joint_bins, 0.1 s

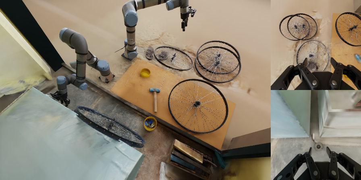R joints -176 -107 -134 -3 91 -3, -93 -752 43, 5 -44 -90, -99 -12 0, 60. L joints -41 -90 -83 -81 78 37, 510 518 438, 34 6 -94, 17 -99 0, 87. Camera 808 -764 1251, -30 41 -86, 81 59 0

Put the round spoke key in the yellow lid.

128 125 128 130 128 128 161 128 128 128 128 128 128 254
